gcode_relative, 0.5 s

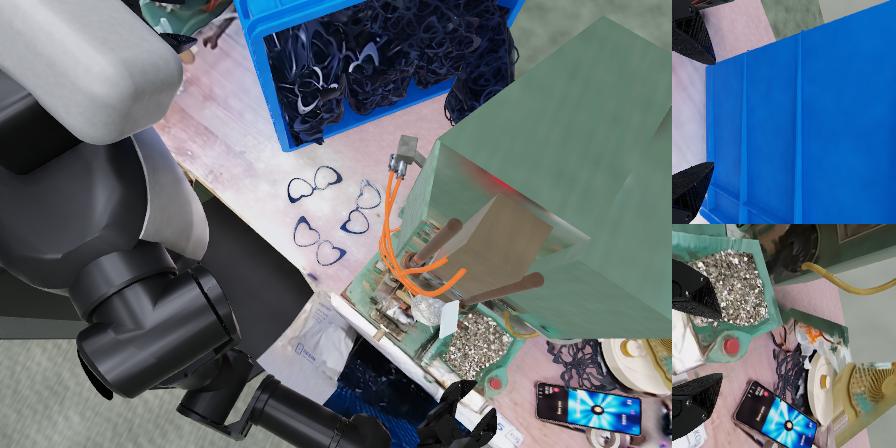R 327 -592 102, 85 -1 -53, -4 -100 -3, 55. L 267 341 254, 79 -21 -58, -26 -97 0, 92. Camera 152 -336 1059, 14 20 -97, 82 -57 0

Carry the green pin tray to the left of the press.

T1 G91 G1 X38.6 Y-1.2 Z-33.3 A0.0 B0.0 C0.0 S54.2
